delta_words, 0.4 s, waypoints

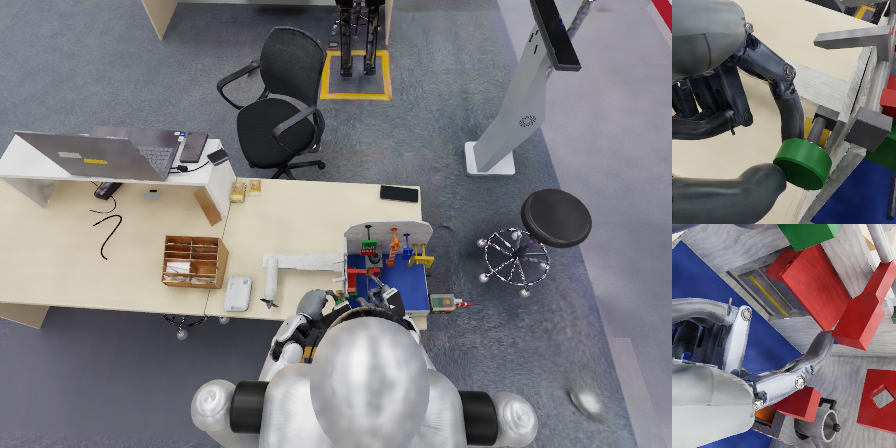R 67 1117 366, -99 -3 11, 11 2 99, 71, tips 52 100 119, 45 190 111, 15 109 55, -1 115 59, -24 114 57. L -13 1120 322, 60 79 13, 4 13 -99, 13, tips 39 -123 84, 42 -135 125, 17 -105 64, 1 -110 63, -23 -110 63. Camera 1316, -1 88 47, 100 1 0

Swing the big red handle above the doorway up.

R right 5 up 40 tipaway 1 ccw 1 tipleft 2 open 6t500501500i500499501r500500500 L right 0 tipaway 0 close 7t500500501i500500500
